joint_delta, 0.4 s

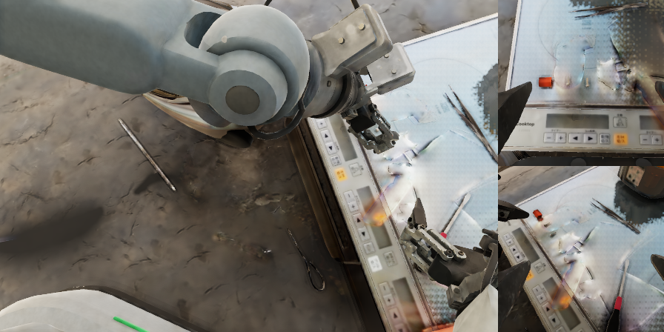R joints -42 -16 -41 141 84 10 33, 352 -320 382, 75 6 -66, 9 -100 0, 101. L joints -12 -76 69 -95 -104 31 -40, 475 -200 336, 40 -47 -79, -77 -64 0, 101. Camera 217 -133 864, 20 15 -97, 36 -93 -7

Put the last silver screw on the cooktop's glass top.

done
